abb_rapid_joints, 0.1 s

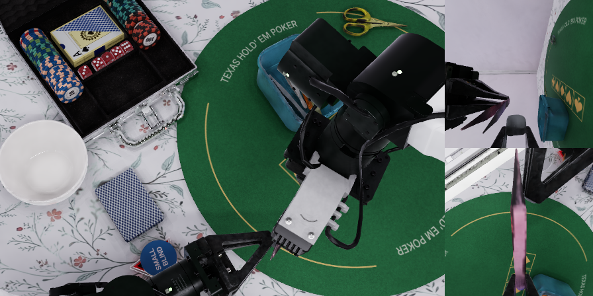R joints 45 102 91 -76 -12 -105, 216 -137 164, -10 18 -98, 51 85 10, 9. L joints -78 119 44 75 -18 90, 156 -80 137, 50 -87 0, 0 0 -100, 17. Camera -16 6 879, 36 -5 -93, -1 -100 5
T_ROB_R: MoveAbsJ [44.8,101.8,91.2,-76.4,-12.0,-104.7], vmax, fine, tool0;
T_ROB_R: g_MoveTo 9.0;
T_ROB_L: MoveAbsJ [-78.0,119.4,43.7,75.3,-17.7,89.8], vmax, fine, tool0;
T_ROB_L: g_MoveTo 16.7;

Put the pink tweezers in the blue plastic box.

T_ROB_R: MoveAbsJ [51.0,102.2,91.1,-76.2,-11.7,-105.0], vmax, fine, tool0;
T_ROB_R: g_MoveTo 4.7;
T_ROB_L: g_MoveTo 15.2;
